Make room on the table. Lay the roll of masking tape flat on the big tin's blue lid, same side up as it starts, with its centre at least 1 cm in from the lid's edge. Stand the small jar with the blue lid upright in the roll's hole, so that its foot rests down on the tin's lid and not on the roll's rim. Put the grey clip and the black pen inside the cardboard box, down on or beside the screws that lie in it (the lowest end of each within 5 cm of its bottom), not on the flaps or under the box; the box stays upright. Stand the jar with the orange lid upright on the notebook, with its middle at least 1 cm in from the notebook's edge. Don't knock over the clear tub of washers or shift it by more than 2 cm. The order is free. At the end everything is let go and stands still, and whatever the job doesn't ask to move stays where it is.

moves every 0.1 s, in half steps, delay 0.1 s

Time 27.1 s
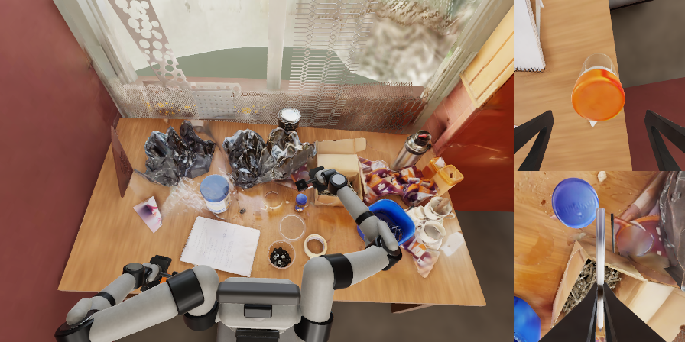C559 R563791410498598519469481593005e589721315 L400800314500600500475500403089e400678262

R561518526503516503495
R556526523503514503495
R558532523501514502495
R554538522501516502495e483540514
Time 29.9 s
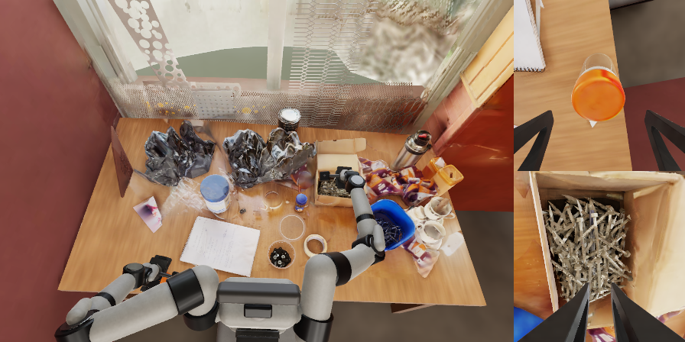C559 R592804420501597525508475596021e583733320 L400800314500600500475500403089e400678262

Re501508498
R499504498
hold
hold
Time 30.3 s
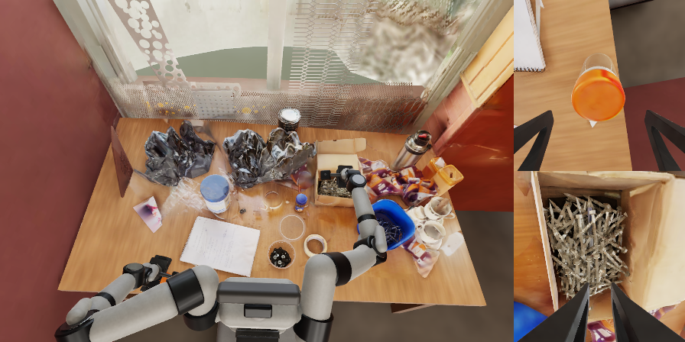C559 R593802420502597525508475596021e584733319 L400800314500600500475500403089e400678262

R499498504
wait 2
L504516499
L507530498
L507540498
L502544494
L502540499
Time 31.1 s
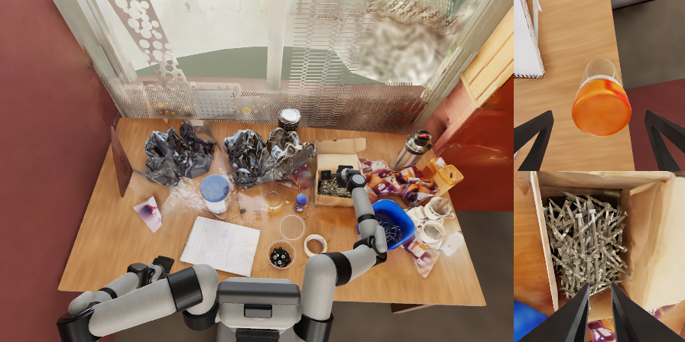C559 R593802420502597525508475596021e584733319 L401806314500600500474500403089e398680267

L501538496
L501522496498500499460
L500510494498498499460
L499502498498498499469
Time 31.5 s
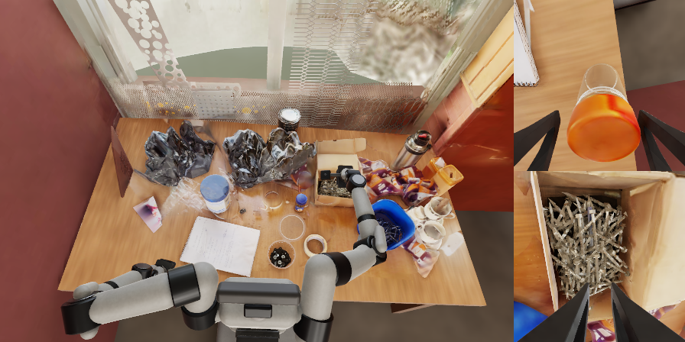C559 R593803420502597525508475596021e584733319 L402811314500600500474500404067e396683273

L497502497500498500487
L497502497500500500487
L497502497499500502487
L497486497
L499470498
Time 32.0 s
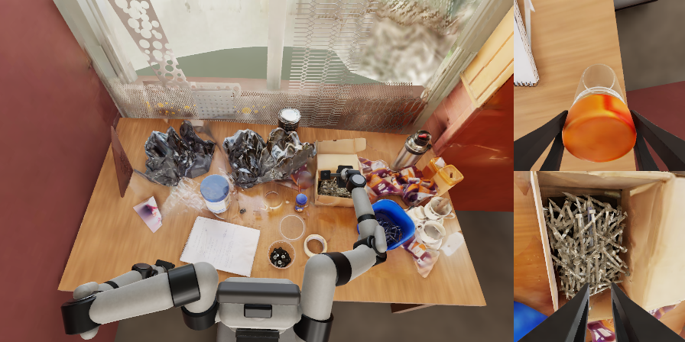C559 R593803420502597525508475596021e584733319 L402811314500600500474500403058e396683272

L495450496
L492440500
L492460500
L490482505
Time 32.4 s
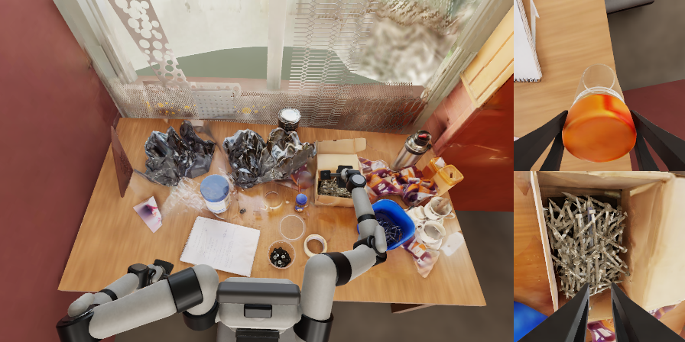C559 R593803420502597525508475596021e584733319 L402802313500600499475499403058e399679265

L495496503
L496496501
L496496501
L497496503
L499498504
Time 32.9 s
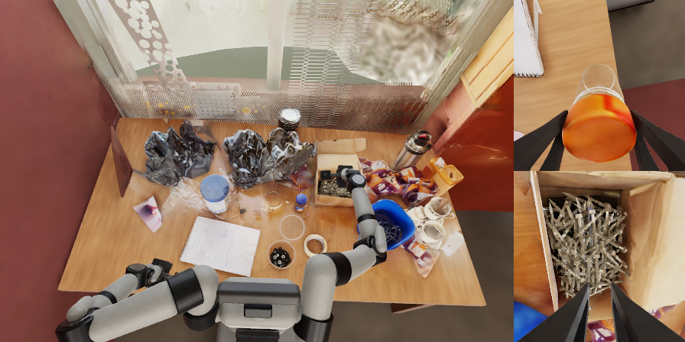C559 R593803420502597525508475596021e584733319 L402802313500600499475499403058e400679263

hold
hold
hold
R494502479498496501524 L510500515
R487506459496492501524 L523500530
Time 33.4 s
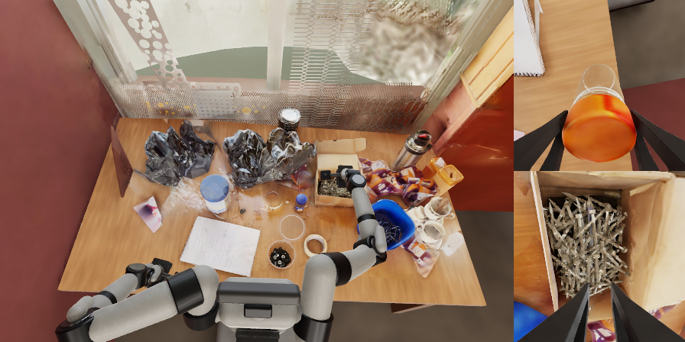C559 R592802420501597525508475596026e584733318 L402802313500600499475499403058e400679264

R485512437494488500513 L538500547
R489520426490486499500 L545502553
R487522423489484501500 L547502553
R484516426491486502500 L547502552
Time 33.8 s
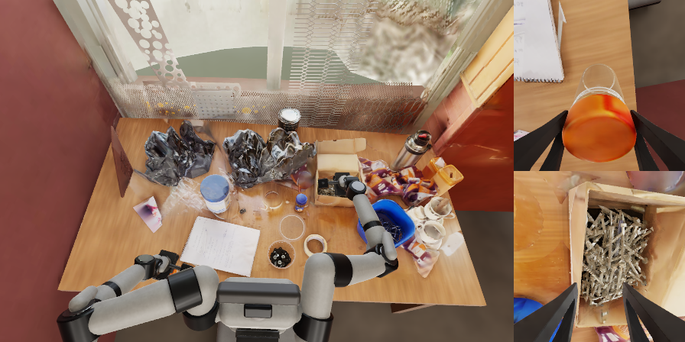C559 R587804407498598520498480598044e591730309 L409801324499600500475500403058e397681270

R484514426493484502500 L548504550
R482516426493484502500e526486454 L548506550
R485518425492484500500e524486455 L548508548
R479522423491484502500 L549508546
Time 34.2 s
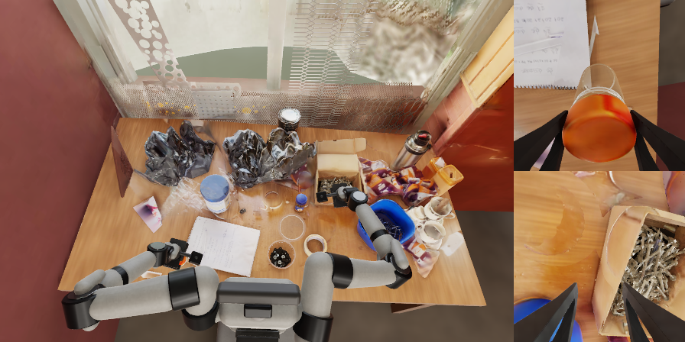C559 R584806396496599517488483598044e596726302 L416801333499600501475500403058e395684278

R480516427491484502500 L549510546
R480516427491484502500 L549512546
R478518425491484502500 L546516543
R478518425491484502500 L540518541
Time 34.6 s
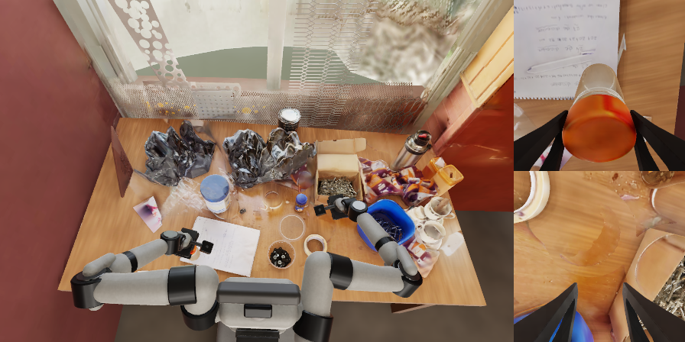C559 R579809382494599511477488597044e599721296 L426802344500600501474501403058e394688289

R480518427491484502500 L528522525
R478518427493484504500 L518524510
R478518427493484504500 L507526498
R478518425491484502500 L502524501
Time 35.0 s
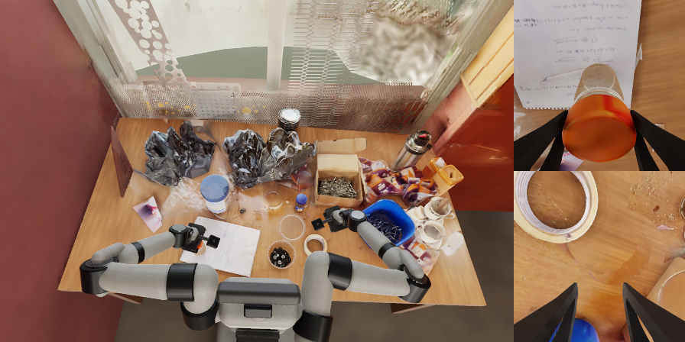C559 R575813369492599506467492594044e601716292 L430805349500600500473500404058e395692296

R478520427491484502500 L502516501501498498532
R477520429491484502500 L501508502501498498532
R479524429491484502500 L502504501501498498524
R477526429493484502500 L501506498500498500506
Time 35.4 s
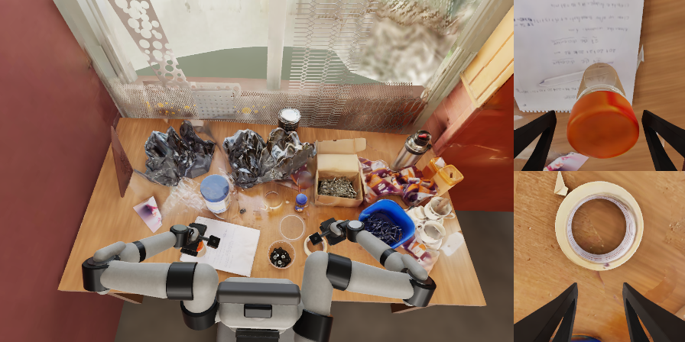C559 R570817355491600499457496590044e601712289 L430807349500600499474499403085e395693297

R482532440493486502500 L501506496
R486534450493488502500 L503506497
R491522474496492501500 L503488497
R494510486 L501470498
